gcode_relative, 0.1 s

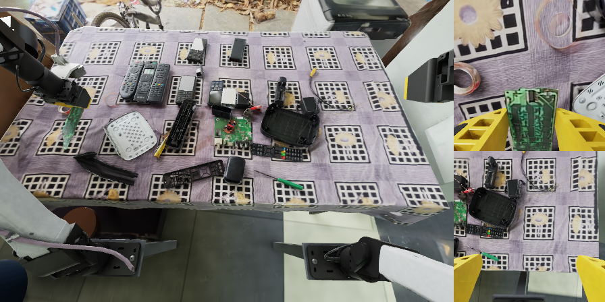R 275 -358 309, 46 0 -89, 0 -100 0, 94. L 420 463 75, 11 -2 -99, -11 -99 0, 41. Camera 54 -5 542, 42 0 -91, 2 -100 0

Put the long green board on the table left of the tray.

T2 G91 G1 X-0.2 Y0.9 Z-3.2 A-0.1 B0.2 C0.2 S0.0
